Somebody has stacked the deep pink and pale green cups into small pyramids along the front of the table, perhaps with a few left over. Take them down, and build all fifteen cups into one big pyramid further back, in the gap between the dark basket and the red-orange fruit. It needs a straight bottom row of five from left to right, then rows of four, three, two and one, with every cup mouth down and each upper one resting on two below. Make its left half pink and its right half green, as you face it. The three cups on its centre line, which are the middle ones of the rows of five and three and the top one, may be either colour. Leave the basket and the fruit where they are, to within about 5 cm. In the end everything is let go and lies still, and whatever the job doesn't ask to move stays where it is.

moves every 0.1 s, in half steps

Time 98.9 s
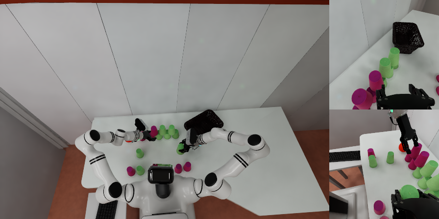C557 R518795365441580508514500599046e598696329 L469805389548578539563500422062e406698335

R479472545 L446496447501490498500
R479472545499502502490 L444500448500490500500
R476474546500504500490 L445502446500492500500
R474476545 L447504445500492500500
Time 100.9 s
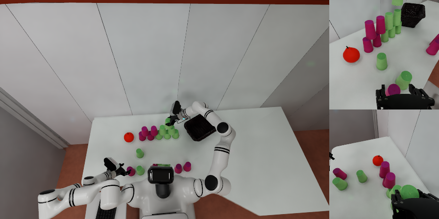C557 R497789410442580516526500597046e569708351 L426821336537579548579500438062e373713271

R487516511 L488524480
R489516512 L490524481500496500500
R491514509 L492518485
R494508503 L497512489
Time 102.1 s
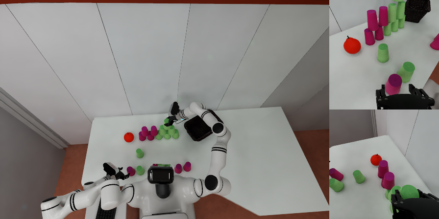C557 R495795412442580516527500596045e565713353 L423829332535580549581500442062e374721266

hold
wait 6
R502508501 L510522515
R502516501 L520546526
R500516500 L525550534
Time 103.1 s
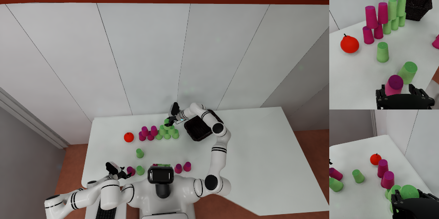C557 R495797412442580516527500596045e566714353 L425834335535580549581500441062e373726268

R498514499 L524544531
R497508501 L517532523
R498508499 L512522515
R499504502500500500518 L505510507500500500475
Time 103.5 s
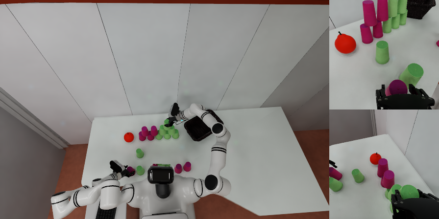C557 R495799412442580517528500596047e565715354 L429841339535580549581500441058e374735273

R498502499500500500518 L501504503500500500475
R498500499500500500514 L497502501500500500483
L498502499500500500492
L498502499500500500492
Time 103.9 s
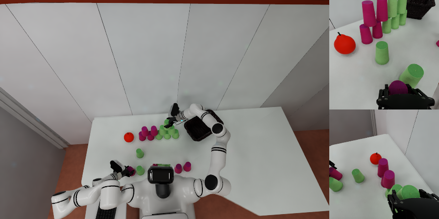C557 R495799412442580516528500596061e565715354 L430841340536580549581500441045e374735274

L498502499500498500492
hold
R503492499 L496484500
R504484497 L495466504
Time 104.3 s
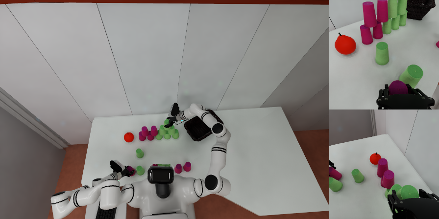C557 R495798412442580517528500596061e566714353 L430839340536579549581500441045e374733274

R508478493 L495448513499502502490
R515478490 L492438523
R522480484501500503500 L494434529
R526482480 L494434533500502500490
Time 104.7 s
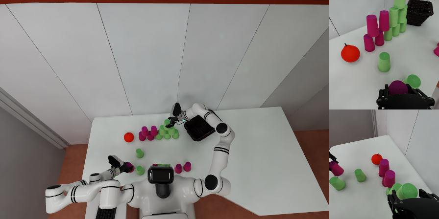C557 R498794409442580516527500596061e570711352 L429827344536580548581499441045e372722280

R524488483 L497448528
R529490479501504503500 L499450531
R535494468 L504444536500502500490
R534496475 L502452535
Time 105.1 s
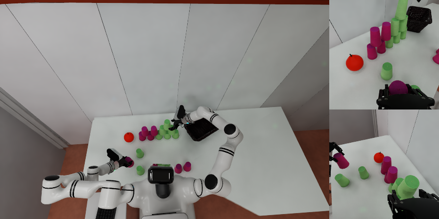C557 R503793404441579517528500596061e578707348 L430818350537580548580499440045e372712286

R537500472 L504454536501504503490
R539506460501504503500 L510448541
R532506469 L508458536
R534506470 L508460536
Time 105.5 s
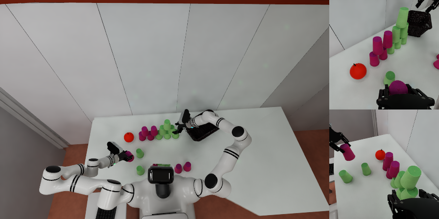C557 R510794397440578518530500595061e587704343 L431808357537580547579500439045e375700295

R540510458 L512456542
R548518446499504502500 L518446557
R547520450 L519448558
R543522448 L524452558
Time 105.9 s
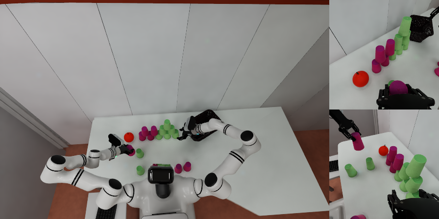C557 R518797387440578519531500595061e595703335 L434800366536581547579499439045e382691303

R543522448500504500500 L526452559
R541524447500506500500 L530456559
R539526446 L534458561
R538526445500506500500 L538464561
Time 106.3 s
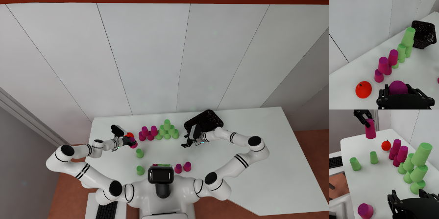C557 R526802376440578521533500594061e602703328 L438792378536580547580500440045e392682312

R538528445498506499500 L539466559
R536530444 L542472558
R535532446500506500500 L542476558
R532534442498506499500 L543482556
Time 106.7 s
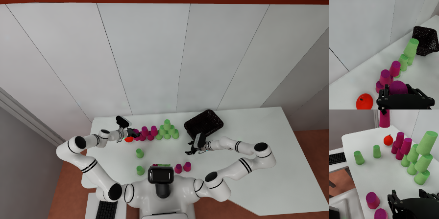C557 R532807367441578522535499594061e607704321 L444788388536580548580500440045e402678319

R533536441498506499500 L545486555
R530536443498506499500 L546492554500500500490
R529540441496508498500 L546498554
R523542444498508499500 L547508552500500500490
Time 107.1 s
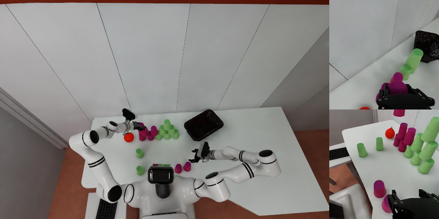C557 R538815355443579524538499593061e611708313 L453786400536580548580500440045e414678327

R518540448498506499500 L544514546
R510528464 L530512525500500500490
R504524475497504501500 L520514517
R500524478 L518516521
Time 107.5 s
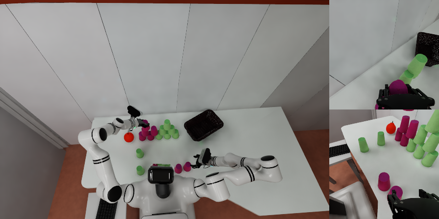C557 R541822347445579525541500591061e614713308 L459789408535580549580501440045e421682333

R500526478500504500500 L518520518499498497490
R502522483 L514518512
R498512487 L508510506
R497510494497502501500 L504510505
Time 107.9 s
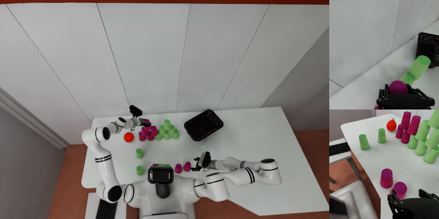C557 R541825344445580526542500591061e614716306 L462792410536580549581500441045e422685336

R499512497 L504512505
R496512498 L504514502
R496512498 L504512502
R496514498500502500500 L504512502
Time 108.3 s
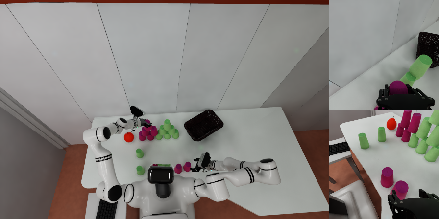C557 R541828344445580526543501590061e614718307 L462794411536580549581500441045e422687337

R497514496 L503512504
R496508498 L502508501
hold
hold
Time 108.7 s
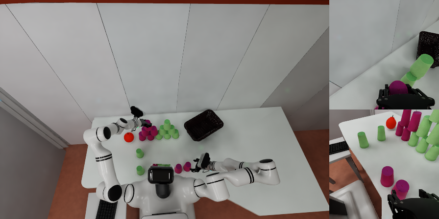C557 R541829344446580526544500590061e614720307 L462795411536580549581500441045e422688337

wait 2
R483522507 L502506501
R468546513 L501514503
R458546521 L499516502
R458542519 L500514500
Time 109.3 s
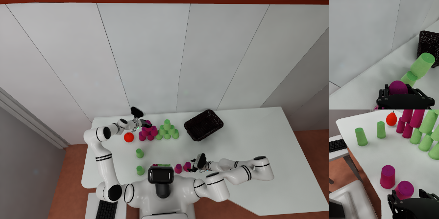C557 R536838346446580526544500590061e612728314 L462798411536580549581500441045e421690338

R470530514 L500508500
R478520507 L500506500
R489510503500500500475 L499504502499498502518
R495502502500500500475 L500502500499500502518
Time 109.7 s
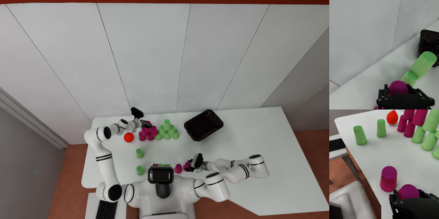C557 R533841347446580526543500590050e610733317 L462799411535580549581500441053e422691339

R499498502500502500483 L502498501502500501514
R497498501499502502491
R498500499499500502491
R498500499500500500491
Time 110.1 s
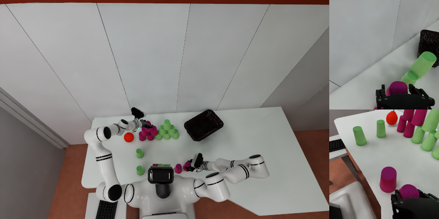C557 R533841347446580526544500590046e610732317 L463799411535580549581500441062e422691339

hold
R497480501 L498492499
R499464502 L497484496
R500446504 L494478490
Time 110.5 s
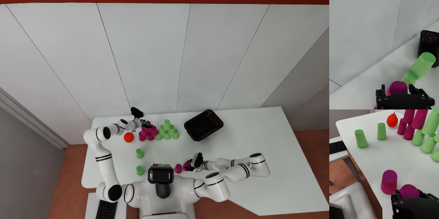C557 R532836347445580526544501590046e610728318 L462797410535580549581500442062e421689338

R499436506 L492476485
R494428512 L490478484
R492428516501498498490 L490482484
R492440516 L491488486
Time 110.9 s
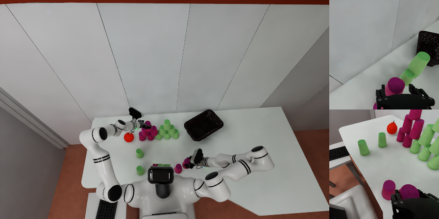C557 R530823348445580525543501590046e608715322 L460793407535580549581500442062e419685335

R486442518 L490490484499500502500
R479438518502498501490 L489490478
R476438524 L487490477
R474444525501496498490e461434523 L484492474
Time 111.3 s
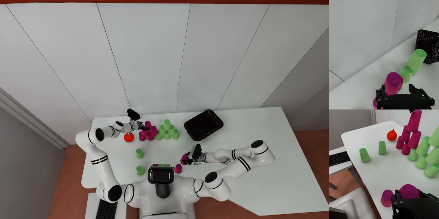C557 R526813351445580525542501591046e605705324 L458792403535580548581500442062e417683332

R465442527e452432527 L481498467
R467452528507492499490 L483500476
R467456528504494500490 L482502475497498501500
R464456531 L480506465
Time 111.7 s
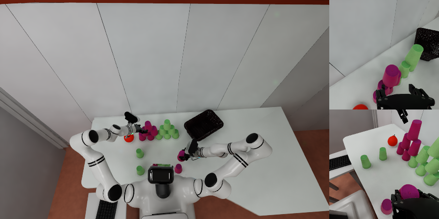C557 R519803356445580523541501591046e596693329 L454792396534581548581500442062e411682329

R454450544503496499490 L477512458
R453454543503494499490 L475514462
R448460543 L474518464497500501500
R448464543 L475520462
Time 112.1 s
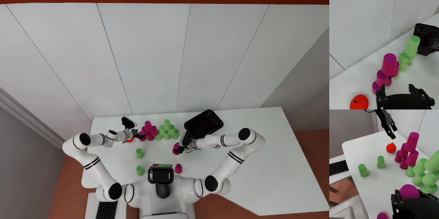C557 R510794365445580523539501592046e586685332 L450795388534582547581500441062e403683325

R449468546 L478524464499500502500
R448470547502496501490e466492518 L478526464498498504500
R450474548e471502521 L477530466
R454480548504492497490 L479530467497500501500
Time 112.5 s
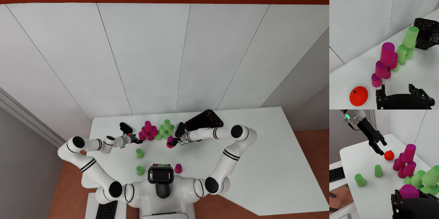C557 R501788375444580523539501592046e578683336 L446800381533583546581500441062e396688322

R456482549 L479534467
R453482550 L482534470496500503500
R454486553 L483538468
R454488553500502500490 L486538470
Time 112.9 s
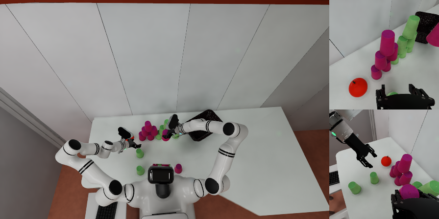C557 R492785386444580523538500592046e570685341 L442807376532584545581500441062e391694321

R456494554e471528530 L486542470496500503500
R458496555e473534531 L487542473
R470508561501502498490 L492542476496500503500
R466510557 L491546477
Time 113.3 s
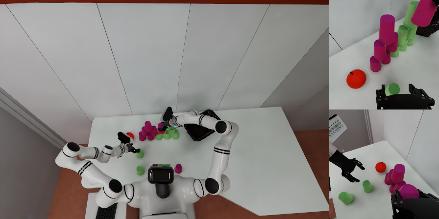C557 R484784399445580525540500592046e563691346 L440815371530585543581500442062e387701320

R465516554498504499490 L496546482
R472522549 L494542486497500501500
R480520530498502499490 L497530489
R487524520 L498524495
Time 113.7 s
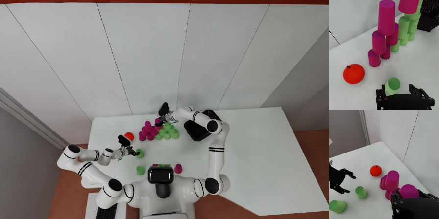C557 R479786407445580525542500591046e557697350 L439822368530586542581500442062e385707321

R491528518500502500490e494534512 L501524494
R494528515e496532512 L502522496499500502500
R498526512498502499490 L501518498
R498514508 L501510498
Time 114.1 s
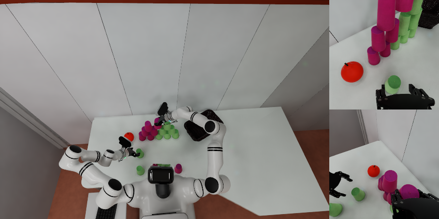C557 R478791411446580526543500590046e555703352 L438826368529586541581500442062e384712321

R497512501 L501510498
R499512502 L504508502
R500514504 L504510502
R498514504 L504508502
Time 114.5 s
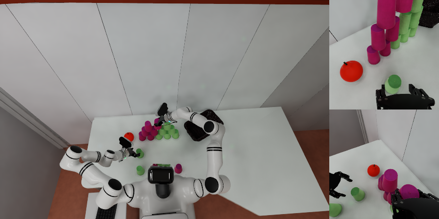C557 R478794411446580525543501590046e554705353 L439828368529586541581500442062e384714321

R499514502 L502510501
R498512504 L502508501
R500506504 L503504499
hold
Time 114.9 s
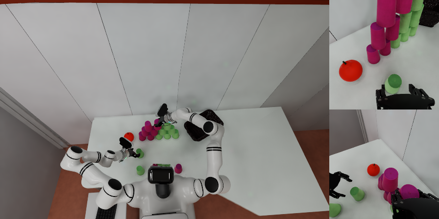C557 R477795411446580525543501590046e554706353 L439829368529586541581500442062e385715322

hold
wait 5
R500508500 L508524511
R501516498 L515548524
R501518498 L519552524
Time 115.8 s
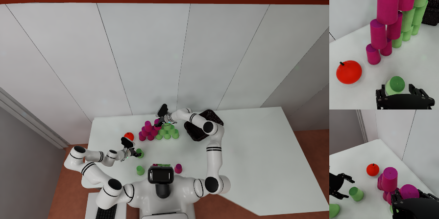C557 R478797412446580526544500590046e554707354 L440835371529586542581501442062e386720324

R501514498 L522546518
R501510498 L516534513
R500506500 L511524508
R501504498500500500517 L504510505498502499475
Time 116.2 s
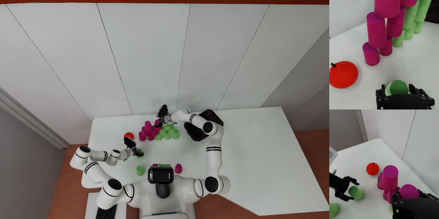C557 R478799412446580526544500590046e554708354 L443841374529586541581501442062e389727326

R501502498500500500517 L502502501498502499475
R501502498500500500514 L499500502500500500483
L497500501500500500491
L497500501500500500491
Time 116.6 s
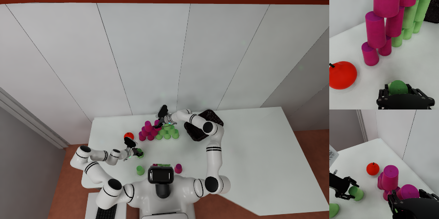C557 R478799411446580526544500590061e554708354 L443841374530586541581500441046e389726327

L499500502500500500491
hold
R503492499 L500484500
R504484497 L500468500
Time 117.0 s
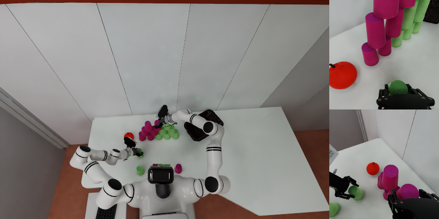C557 R478798411446580526544501590061e555708354 L443840373530586540581499441046e389724327

R506474492502498501500 L500452504
R510470489 L499444506
R515466485502496501500 L504434509
R516466482502494501500 L505428512
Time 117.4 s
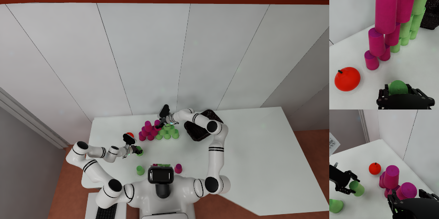C557 R480794409445580525542500591061e558703352 L443830374530587540581500441046e390715328

R512476486 L506448510
R517480480501496503500 L508448511502502501490
R523480465 L511438508
R525484475502498501500 L510442515
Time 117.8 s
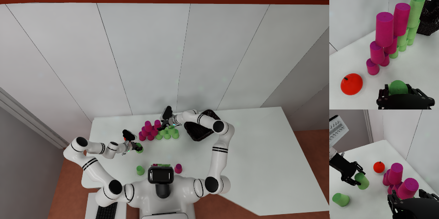C557 R484790403443579523539501592061e564699350 L445818375530587540580500441046e393702328

R527486474502496501500 L510444515
R529490461501494503500 L513436514
R527494467 L517442516
R527496469502498501500 L518444516
